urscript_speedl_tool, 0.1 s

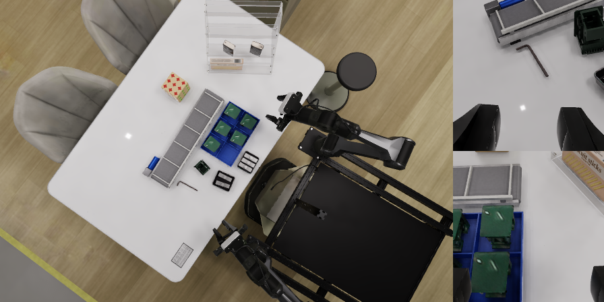R 189 958 218, -67 64 36, 51 4 86, 70. L -24 1017 -253, -63 49 60, 76 26 59, 32. Camera 1187, 0 100 5, 100 0 0

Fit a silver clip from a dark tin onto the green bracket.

speedl(in_tool([0.064, -0.018, 0.090, -0.05, -0.36, 0.03]), a=5) # right
rq_move(55) # right
speedl(in_tool([0.021, 0.022, 0.028, -0.24, -0.23, 0.19]), a=5) # left
rq_move(164) # left
